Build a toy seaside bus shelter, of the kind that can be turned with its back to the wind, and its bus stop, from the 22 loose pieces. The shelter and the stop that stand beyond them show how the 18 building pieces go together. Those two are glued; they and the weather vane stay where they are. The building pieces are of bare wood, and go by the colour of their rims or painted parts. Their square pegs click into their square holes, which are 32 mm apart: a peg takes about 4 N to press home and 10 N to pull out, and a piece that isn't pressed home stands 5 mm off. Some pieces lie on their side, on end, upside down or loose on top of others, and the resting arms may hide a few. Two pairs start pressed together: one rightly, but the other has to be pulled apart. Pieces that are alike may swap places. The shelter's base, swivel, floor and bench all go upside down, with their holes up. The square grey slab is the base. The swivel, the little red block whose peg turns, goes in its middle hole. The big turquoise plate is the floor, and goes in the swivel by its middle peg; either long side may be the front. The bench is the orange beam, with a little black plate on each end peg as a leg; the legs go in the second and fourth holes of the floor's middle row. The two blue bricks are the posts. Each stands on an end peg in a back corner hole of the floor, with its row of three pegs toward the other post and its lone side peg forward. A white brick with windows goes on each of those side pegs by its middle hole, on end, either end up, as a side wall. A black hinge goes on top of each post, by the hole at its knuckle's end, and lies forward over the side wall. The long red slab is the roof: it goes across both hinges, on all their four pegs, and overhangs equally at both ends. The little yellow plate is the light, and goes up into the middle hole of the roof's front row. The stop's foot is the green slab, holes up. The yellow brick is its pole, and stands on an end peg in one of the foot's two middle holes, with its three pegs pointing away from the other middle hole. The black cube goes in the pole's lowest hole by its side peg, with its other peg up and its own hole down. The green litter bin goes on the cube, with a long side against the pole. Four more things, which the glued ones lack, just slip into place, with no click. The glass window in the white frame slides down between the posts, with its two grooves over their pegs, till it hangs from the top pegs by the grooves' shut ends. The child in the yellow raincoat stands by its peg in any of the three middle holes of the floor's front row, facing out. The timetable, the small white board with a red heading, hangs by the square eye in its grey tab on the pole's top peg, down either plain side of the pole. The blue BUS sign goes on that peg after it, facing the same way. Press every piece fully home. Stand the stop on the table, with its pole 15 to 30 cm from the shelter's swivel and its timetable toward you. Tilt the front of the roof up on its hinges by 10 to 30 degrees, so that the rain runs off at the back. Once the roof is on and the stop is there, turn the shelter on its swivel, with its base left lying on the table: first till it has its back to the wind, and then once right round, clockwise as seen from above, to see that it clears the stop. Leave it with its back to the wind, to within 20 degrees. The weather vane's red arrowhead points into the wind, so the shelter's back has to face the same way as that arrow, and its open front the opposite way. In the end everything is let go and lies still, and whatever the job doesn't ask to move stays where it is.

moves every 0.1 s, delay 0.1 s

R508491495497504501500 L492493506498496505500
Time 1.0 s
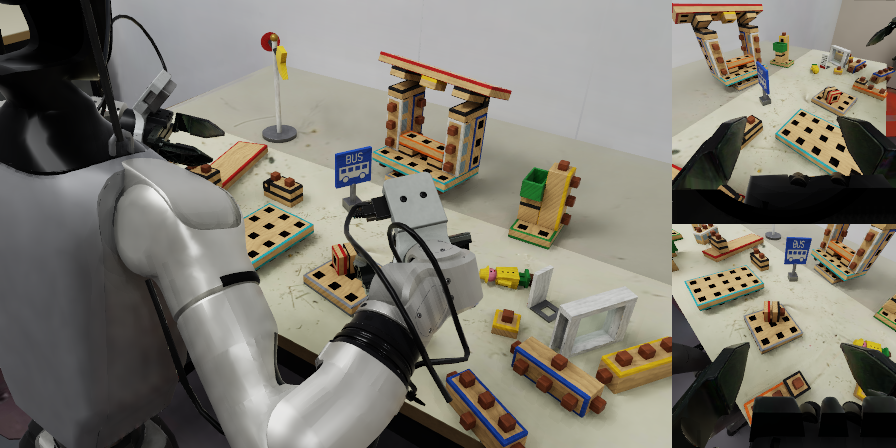C534 R519601393485549586597491522082e497586320 L459598456597522495496497400082e393594419

R517483489494508502500 L485486512496491511500
R531470480488515505500 L473474521492484519500
R540464474485521507500 L466467526489480523500
R549462468482526509500 L461463529488477526500
R554462465482529509500 L459464529487476526500
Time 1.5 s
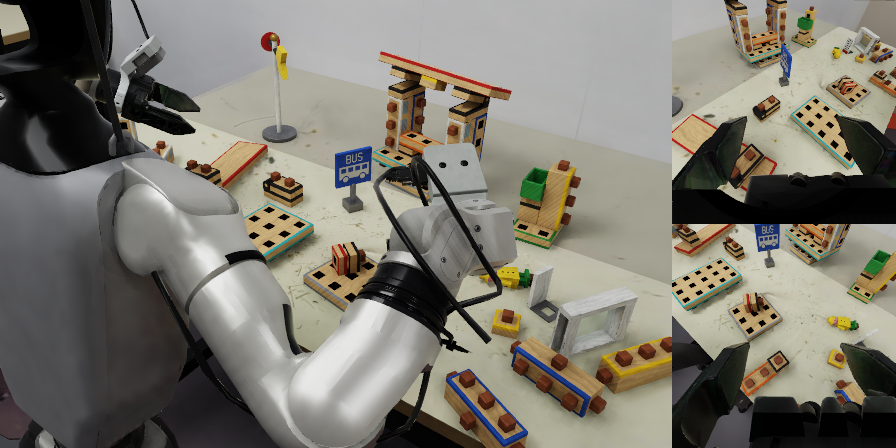C534 R529594387496560580600496508082e502578319 L451591462590542508512493401082e389584424

R557467463481531509500 L462471526487477523500
R558474461481532510500 L464481522486479520500
R553484462483529509500 L470491517488483516500
R548492465485527508500 L471501516489484516500
R537498472489521506500 L479510510491489512500
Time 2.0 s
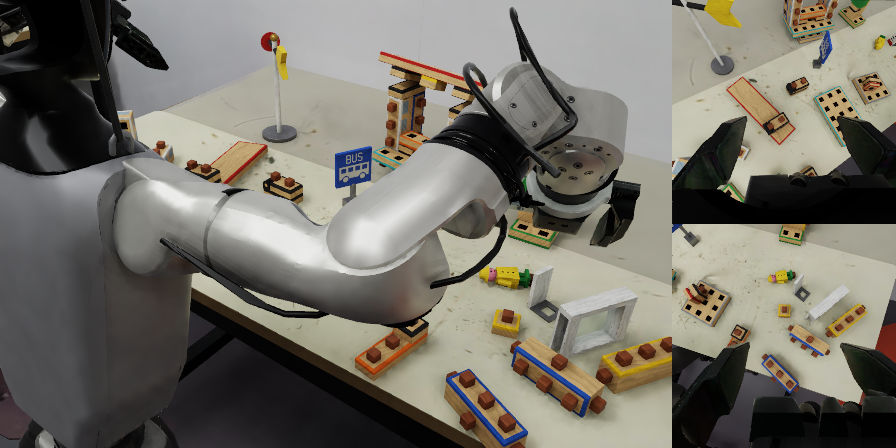C534 R552580372516583554594503467082e510553328 L439572473569569524540491409082e392558430

R529499479493516504500 L485510507495493507500
R517498488499509502500 L492509503497496503500
R510494497502504499500 L496502502
R504494499503502498500 L497499502
R502497499 L498498502
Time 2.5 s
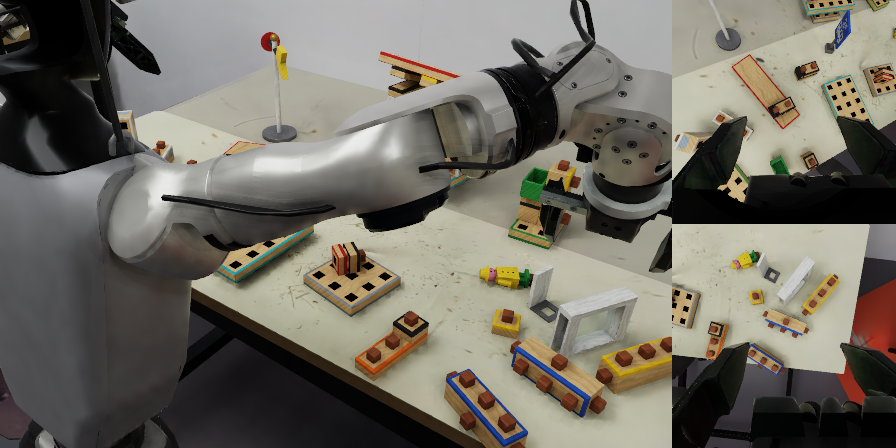C534 R563580364519590539586503449082e511543340 L434575475559577523548489413082e394556431

R502498498 L499498502
R503499497 L499498502
R502498498
R501498499
hold
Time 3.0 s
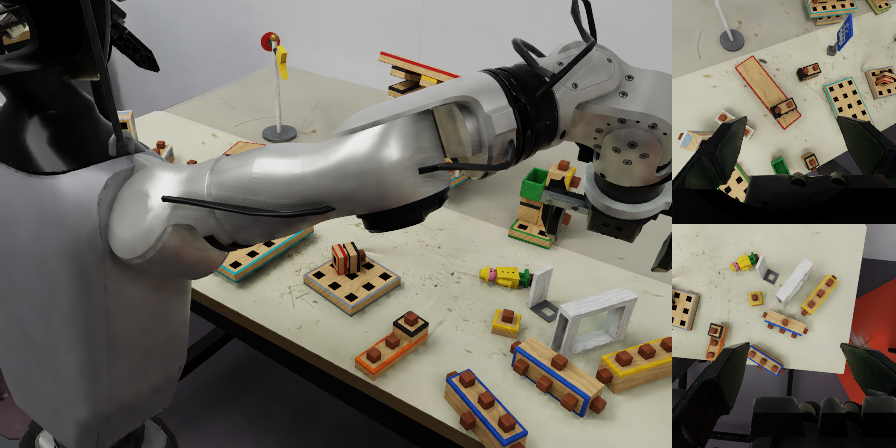C534 R563580364520590539585503448082e510543340 L434574475559577525550489414082e394556431

hold
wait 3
R492501509500501503500 L505499496504507502500
R484502519499502506500 L509497492508513504500
R471503534499497511500 L515495484513523507500
R461503546501491515500 L520493477517529508500
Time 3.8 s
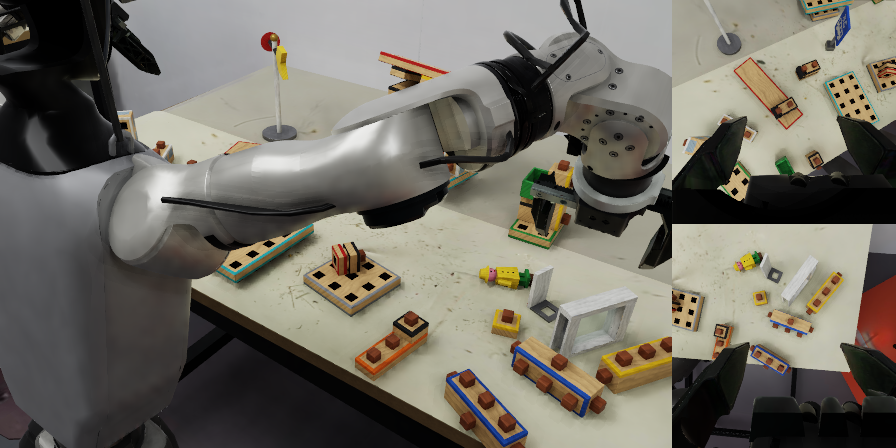C534 R561580366519591538584505446082e510542340 L435574475559578524545494411082e393556431

R457505549500480511500 L522496470518534509500
R456504551500471505500 L524498465517535510500
R463502545500468495500 L521500466514532508500
R471498538500470487500 L517502468511529507500
R480496528501476485500 L511503474508522505500
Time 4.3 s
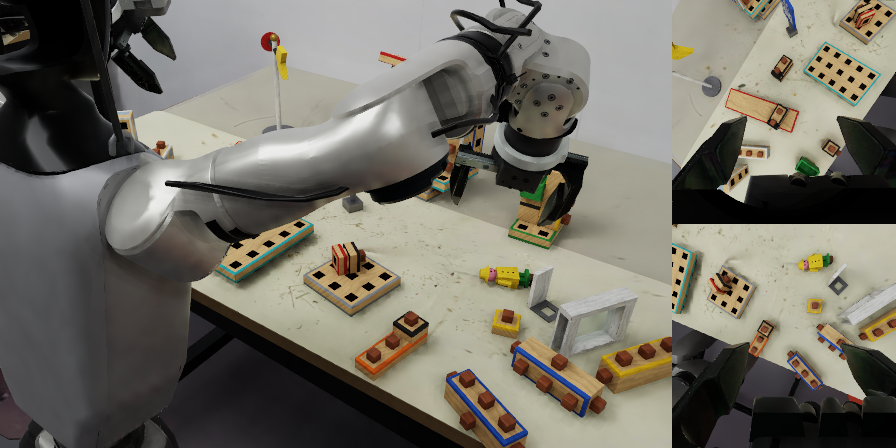C534 R543583387497593537597512477082e511541346 L444574461556581515494522403082e390554428

R485498520501482487500 L509502478506518504500
R492498512501490492500 L505501487503510502500
R496497507502496496500 L503500494501504501500
R499497504 L501500498
R499497504
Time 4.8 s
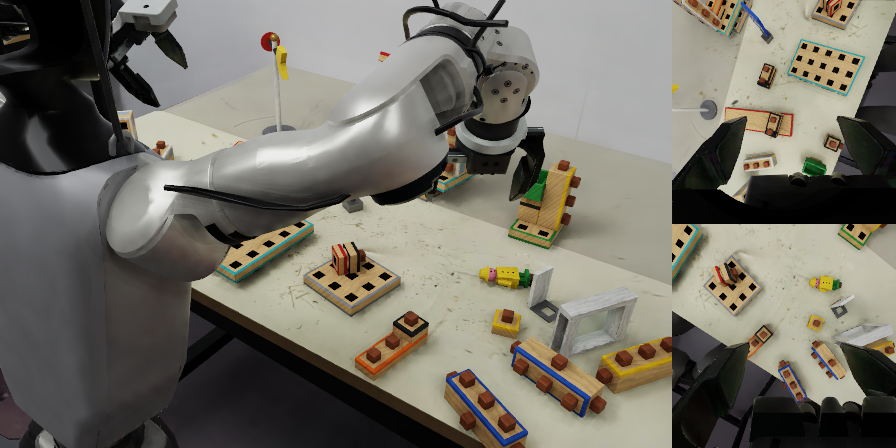C534 R538583393503593535600499496082e510540344 L447574454555583509474528408082e389554427

R499497503
R499497503
R500497502
R500498501
hold
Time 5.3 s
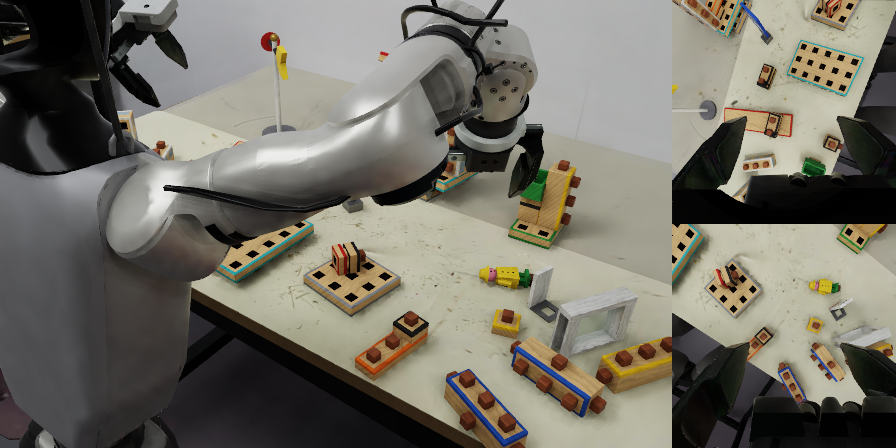C534 R538583393503593537600498497082e510541343 L447574454555583509474527407082e389553427

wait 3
R507498488501496497500 L508506494500501494500
R515496476502493494500 L516513488499503489500
R518497471501492491500 L533519474497504480500
R516499473499491491500 L547518468497503471500
R509501484498494494500 L554523462491498468500
R504502493498496497500 L553531460486493469500
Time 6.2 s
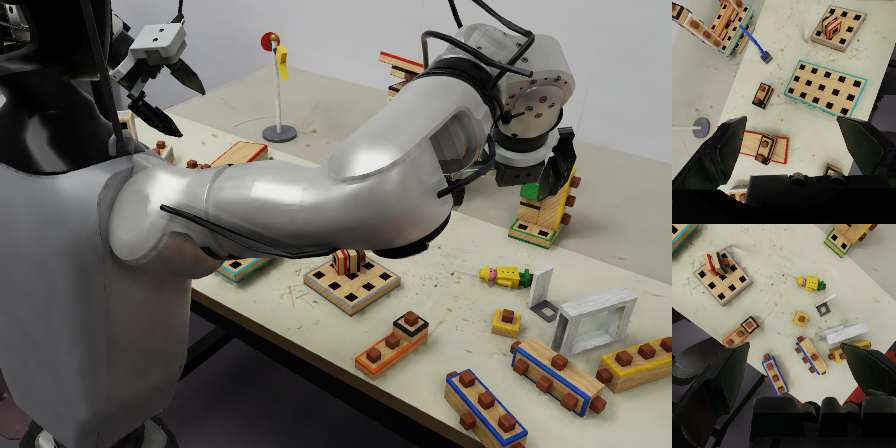C534 R544580384507590543599490504082e510545335 L456584448571570508481530407082e387550422

R500502499498498499500 L548536461483487478484
L545537463483484485484
R500502499 L541540465483482496478
R500502499 L538543467484480504486
R500502499 L534545468486482512490
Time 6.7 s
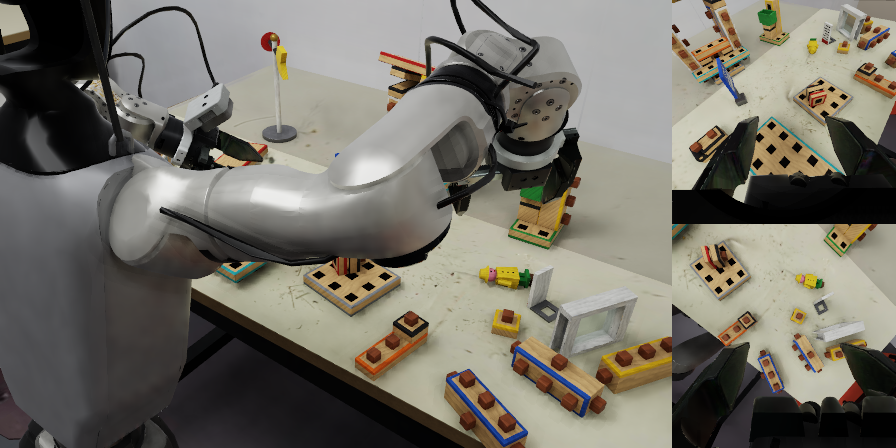C534 R544580384507590542599489507082e510546334 L479598432587547511509507401057e397575432

L530545470488484517500
L525541476493488519500
L522536481496492518500
L517528490499496513500
L514522495500498508500
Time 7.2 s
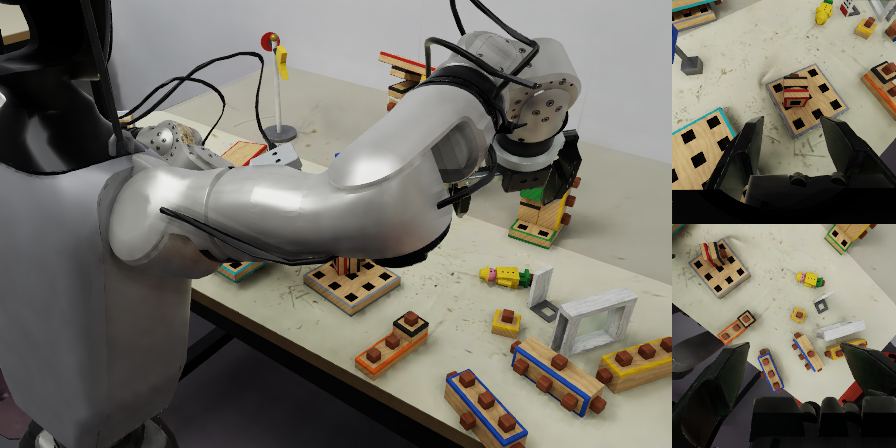C534 R544581383507591541599489507082e510546334 L494615420572566520529497404050e423592431

L508511498501500504500
L505502498
L503497497
L502496495
L502496495
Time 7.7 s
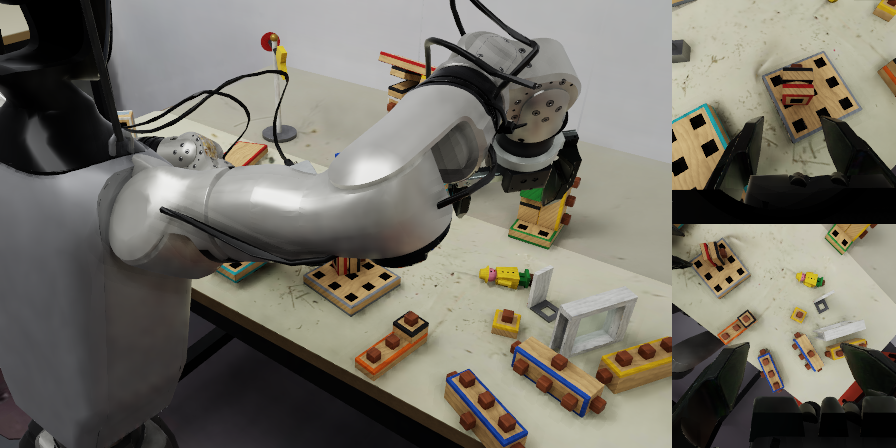C534 R544581383507591541599489507082e510546334 L496620421567571522532499405050e428593430

L503495494500502498500
L502496495
L501497497
hold
hold
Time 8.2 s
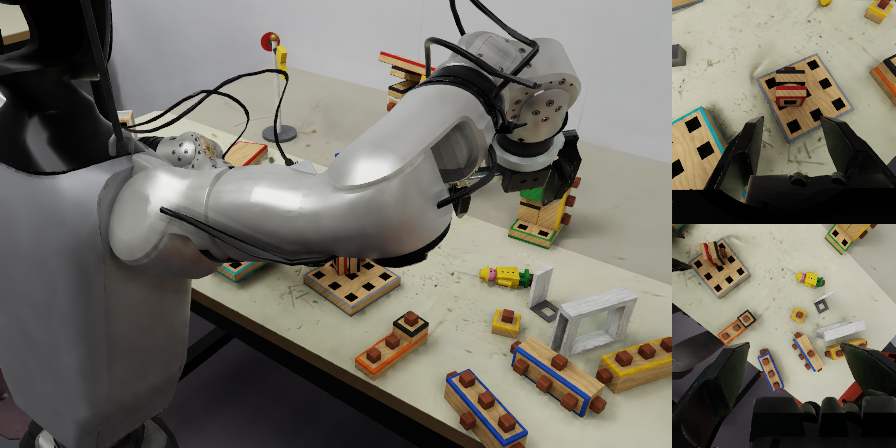C534 R544581383507591541599489507082e510546334 L496619419569570520530498405050e428593430

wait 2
L506506503
L513512504501499500500
L517517507
L517518507
L513515507
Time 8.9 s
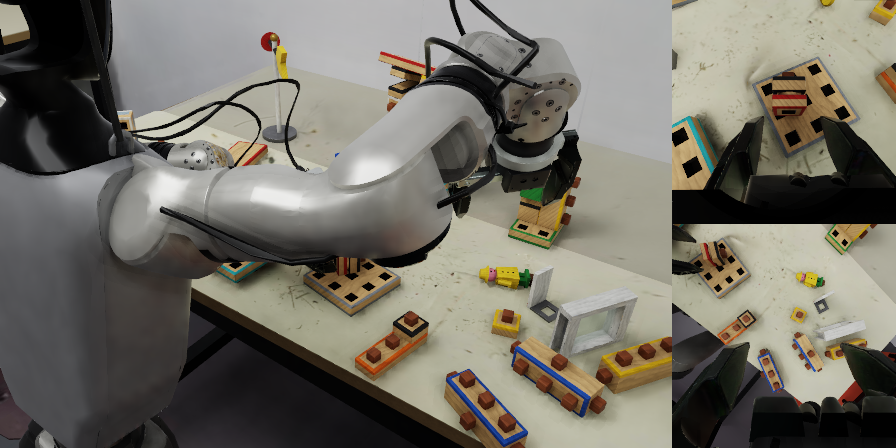C534 R544581383507591541599489507082e510546334 L500622420569570521530498405050e431593429

L509511506
L505506503
L503502502
L501500500500500500460
L501500500500500500460
